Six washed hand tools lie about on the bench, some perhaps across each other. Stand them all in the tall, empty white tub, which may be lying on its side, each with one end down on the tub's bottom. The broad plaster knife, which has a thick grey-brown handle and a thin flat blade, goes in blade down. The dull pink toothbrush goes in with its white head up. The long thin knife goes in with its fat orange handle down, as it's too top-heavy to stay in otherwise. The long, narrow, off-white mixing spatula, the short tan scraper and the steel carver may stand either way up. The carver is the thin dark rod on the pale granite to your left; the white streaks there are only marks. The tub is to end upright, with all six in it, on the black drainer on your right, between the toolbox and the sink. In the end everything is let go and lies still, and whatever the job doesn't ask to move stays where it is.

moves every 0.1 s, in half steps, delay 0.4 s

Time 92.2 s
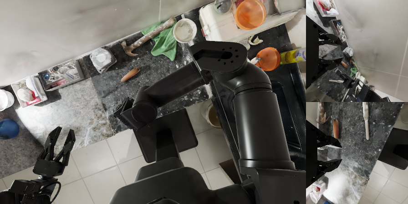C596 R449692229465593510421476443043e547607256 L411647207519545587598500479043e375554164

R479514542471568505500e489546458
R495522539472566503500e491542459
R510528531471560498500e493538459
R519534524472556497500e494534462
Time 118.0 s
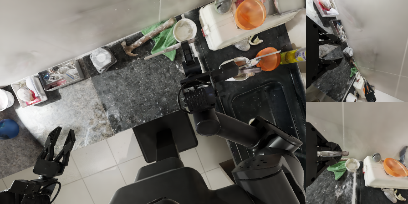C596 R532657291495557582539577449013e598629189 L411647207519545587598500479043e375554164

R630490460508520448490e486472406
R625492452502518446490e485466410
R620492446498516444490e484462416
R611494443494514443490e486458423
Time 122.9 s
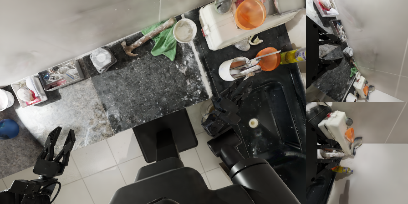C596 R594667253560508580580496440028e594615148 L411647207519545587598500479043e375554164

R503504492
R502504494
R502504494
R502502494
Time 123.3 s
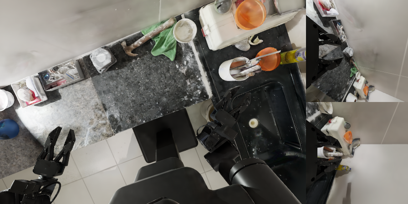C596 R589660245560510580580496441043e594609142 L411647207519545587598500479043e375554164

R501502496
hold
hold
hold
hold
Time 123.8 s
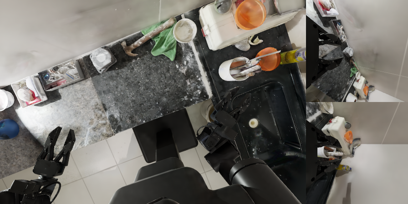C596 R589660245560510580580495440043e594608142 L411647207519545587598500479043e375554164

hold
hold
hold
hold
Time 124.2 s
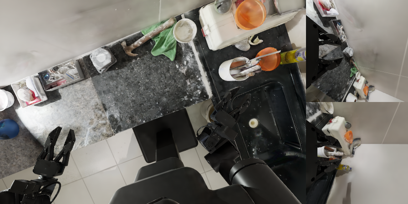C596 R589660244560511579580495440043e594608142 L411647207519545587598500479043e375554164

hold
hold
hold
hold
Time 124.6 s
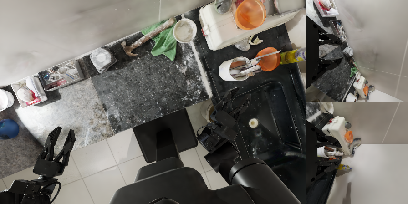C596 R589660244560511579580495440043e594608142 L411647207519545587598500479043e375554164

hold
hold
hold
hold
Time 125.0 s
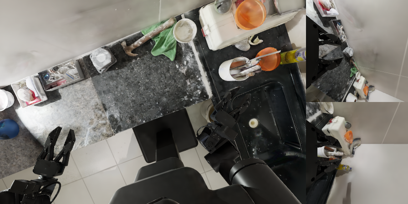C596 R589660244560511579580495440043e594608142 L411647207519545587598500479043e375554164

done
